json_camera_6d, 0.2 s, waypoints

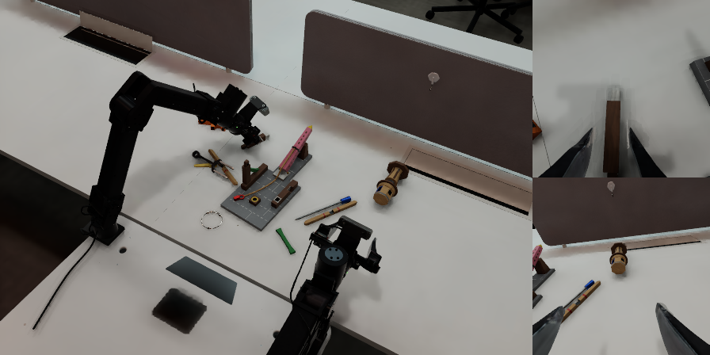R 215 133 1223, 48 -53 69, 86 44 -26, 88. L -38 -130 1588, 51 26 82, 58 60 -55, 34. Camera 1125, 0 -67 -74
{"right": {"position": [0.215, 0.133, 1.223], "rotation": [0.171, -0.720, -0.673, 0.858, 0.444, -0.257], "gripper": 0.088}, "left": {"position": [-0.038, -0.130, 1.588], "rotation": [0.637, -0.755, -0.155, 0.580, 0.602, -0.548], "gripper": 0.034}}

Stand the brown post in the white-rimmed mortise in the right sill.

{"right": {"position": [0.215, 0.133, 1.223], "rotation": [0.171, -0.720, -0.673, 0.858, 0.444, -0.257], "gripper": 0.088}, "left": {"position": [-0.030, -0.129, 1.599], "rotation": [0.628, -0.760, -0.167, 0.584, 0.602, -0.545], "gripper": 0.033}}
